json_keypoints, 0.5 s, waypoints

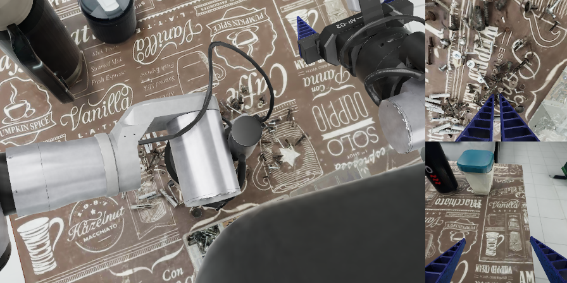R 439 -237 128, 82 9 -57, 13 -99 3, 103. L 249 31 12, 0 0 -100, -92 -40 0, 10. Camera 142 35 896, 18 -5 -98, -27 -96 0
{"right": {"points": [340.8, -247.7, 196.3, 430.8, -175.7, 126.2, 446.8, -298.0, 129.6]}, "left": {"points": [248.7, 31.0, 132.2, 235.0, 24.6, 12.2, 263.0, 36.7, 12.3]}}

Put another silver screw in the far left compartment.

{"left": {"points": [249.5, 30.3, 132.2, 239.6, 26.1, 12.3, 258.1, 33.8, 12.2]}}
